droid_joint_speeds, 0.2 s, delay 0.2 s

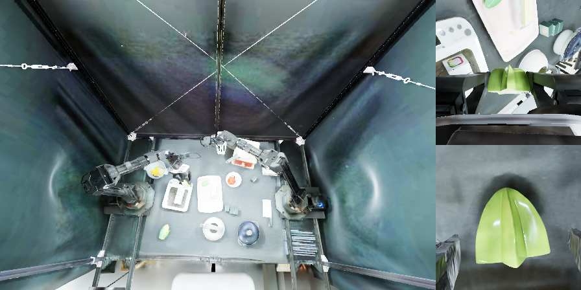R joints -38 40 -27 0 69 -36, 334 -29 50, 9 9 -99, 100 -1 9, 63. L joints 40 -11 35 -44 66 -11, 69 160 161, -44 -47 -77, -23 -77 60, 43. Camera -218 7 1238, 44 -1 -90, 2 -100 2

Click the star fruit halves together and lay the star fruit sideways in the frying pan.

[-0.01, 0.03, 0.03, 0.00, -0.06, -0.01, 0.01, 0.00, 0.00, 0.00, 0.00, 0.00, 0.00, 0.44]
